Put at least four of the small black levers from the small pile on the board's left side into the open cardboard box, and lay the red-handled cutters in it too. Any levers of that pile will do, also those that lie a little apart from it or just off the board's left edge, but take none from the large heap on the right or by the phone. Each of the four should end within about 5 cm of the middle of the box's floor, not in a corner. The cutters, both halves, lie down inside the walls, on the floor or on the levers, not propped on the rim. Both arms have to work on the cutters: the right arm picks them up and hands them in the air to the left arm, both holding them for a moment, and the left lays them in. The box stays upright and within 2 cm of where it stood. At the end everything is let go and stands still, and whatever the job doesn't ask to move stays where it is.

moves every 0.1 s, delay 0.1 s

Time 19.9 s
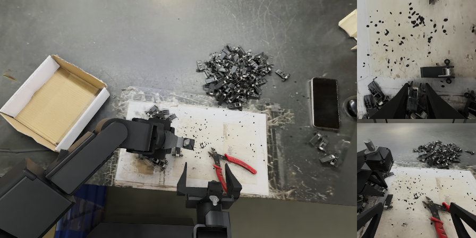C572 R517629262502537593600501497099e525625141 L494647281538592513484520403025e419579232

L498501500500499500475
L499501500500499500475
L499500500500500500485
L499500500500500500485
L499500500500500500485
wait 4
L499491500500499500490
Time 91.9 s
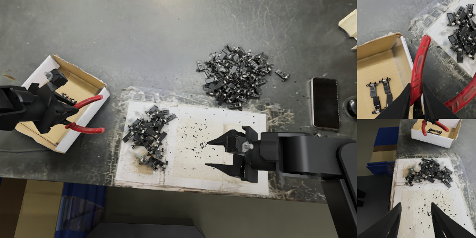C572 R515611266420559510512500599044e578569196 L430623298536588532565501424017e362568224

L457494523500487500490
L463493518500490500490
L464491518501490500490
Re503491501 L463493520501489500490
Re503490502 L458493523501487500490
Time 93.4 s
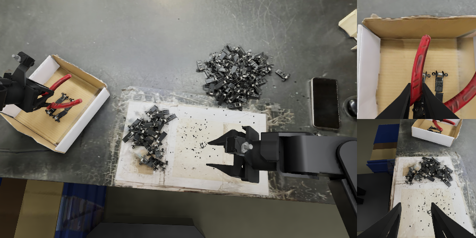C572 R516610265421560509511500599044e580564197 L402637316526587543586500448017e365570226

L499508499
L499508500
L500509499
Re502492502 L500510499
Re502491502 L500509499
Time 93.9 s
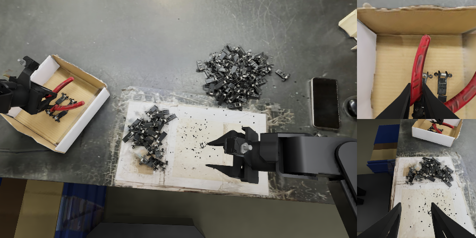C572 R515611265420559510512500599044e580563197 L402641316526586543585500448017e367571226

L499509499
L499506499
L499503499
hold
hold
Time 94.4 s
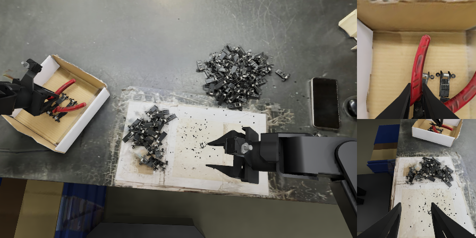C572 R516611265420560509512500599044e580561198 L402643316526587543586500448017e368571227

hold
hold
hold
hold
L500500500499500501517
L500500500500500501517
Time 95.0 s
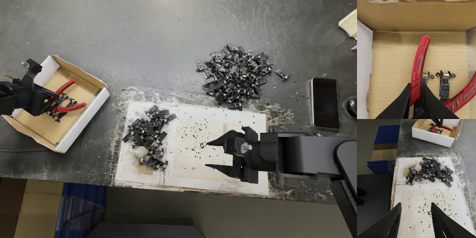C572 R515611265420559509512500599044e580561198 L402643315525587543586500448017e368571227

L501499501500500500515
hold
hold
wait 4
L499492500
L499484500
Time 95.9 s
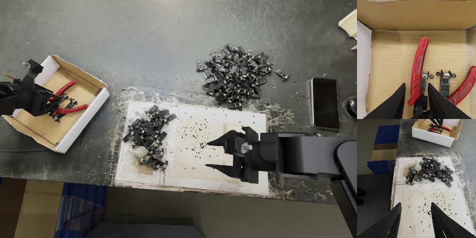C572 R515611265420560509512500599044e580561198 L402644315524588541586500449032e368571226

L500472501
L497463501
L493453498503500500500
L495447493504500499500
L502450481503501499500
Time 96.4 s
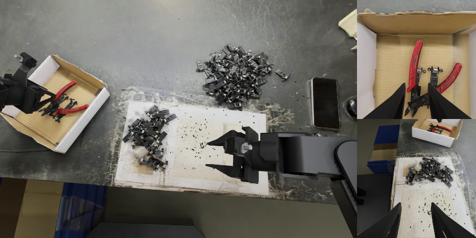C572 R515611265420560509512500599044e580561198 L403632313524589540586500449032e363569224

L507456473503502499500
L510465471503503499500
L509476469502503499500
L505482474e484506482
L502483478e487506484
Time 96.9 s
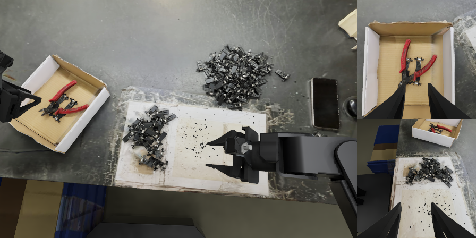C572 R515611265420560509512500599044e580561198 L407616302525588541586500448032e352567217

L498489488
L495494495
L491497499
L491497499
L490497499
L491497499
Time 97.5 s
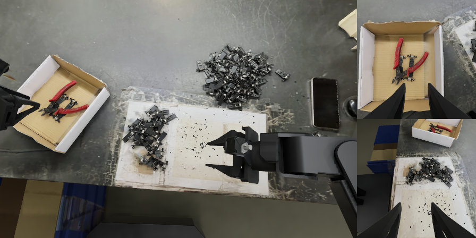C572 R515611265420560509512500599044e580561198 L409613298527587541585499447032e350569215

L492498499
L497500499
hold
hold
hold
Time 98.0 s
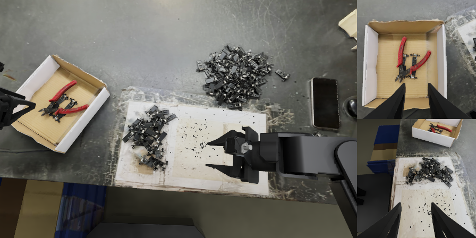C572 R515611265420560509512500599044e580561198 L407612298526587542585500448032e349569214

hold
hold
hold
hold
hold
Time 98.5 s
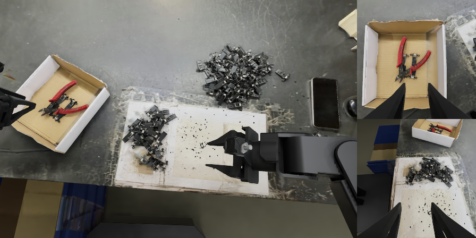C572 R515611265420560509512500599044e580561198 L407612298526587542585500448032e349569214

hold
hold
hold
hold
hold
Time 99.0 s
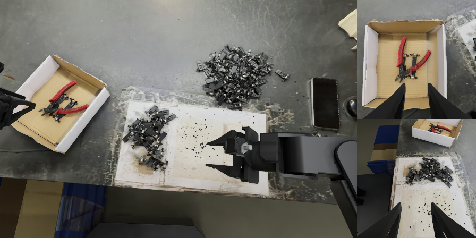C572 R515611265420560509512500599044e580561198 L407613298526587542585500448032e349569214

done
